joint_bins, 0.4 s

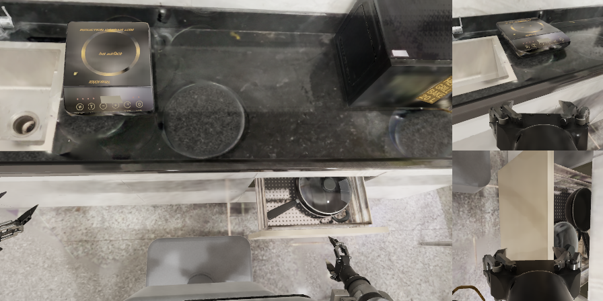R joints -147 61 70 124 -44 12 -18, 144 -441 -163, 57 1 -82, 82 0 57, 88. L joints 137 -51 -110 -123 -55 32 49, 290 443 92, 73 -32 -61, -38 -93 3, 88. Camera 152 2 846, 33 -10 -94, -4 -100 9

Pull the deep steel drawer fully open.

132 126 123 125 125 127 129 255 128 128 128 128 128 128 128 255
